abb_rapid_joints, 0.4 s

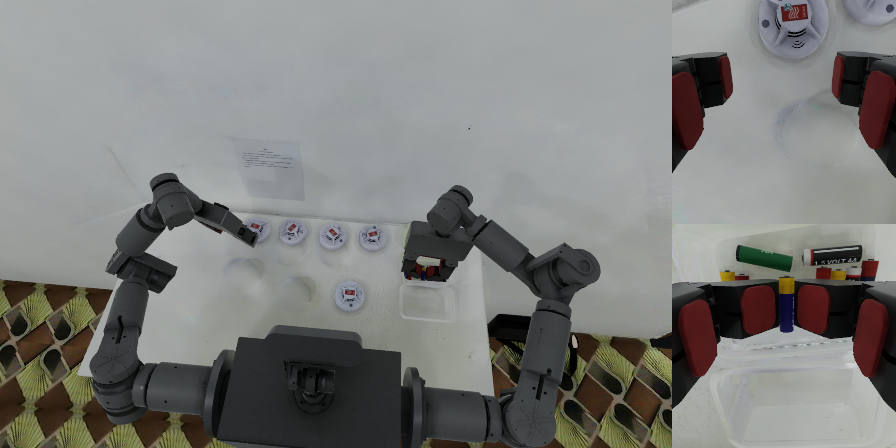R joints 7 72 7 -72 -86 -100 -120, 477 -292 13, 0 1 -100, -9 -100 -1, 2. L joints -153 -72 129 -105 -54 120 -38, 526 333 98, 28 -12 -95, -38 -93 1, 106. Camera -135 -40 1271, 53 4 -85, 9 -100 1
T_ROB_R: MoveAbsJ [6.9,72.1,7.2,-72.0,-86.4,-100.1,-120.5], vmax, fine, tool0;
T_ROB_R: g_MoveTo 2.2;
T_ROB_L: MoveAbsJ [-152.9,-71.8,129.1,-105.2,-54.4,120.3,-38.3], vmax, fine, tool0;
T_ROB_L: g_MoveTo 106.0;

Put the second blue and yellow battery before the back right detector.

T_ROB_R: MoveAbsJ [8.1,72.4,7.7,-71.3,-85.7,-101.3,-120.6], vmax, fine, tool0;
T_ROB_R: g_MoveTo 0.2;
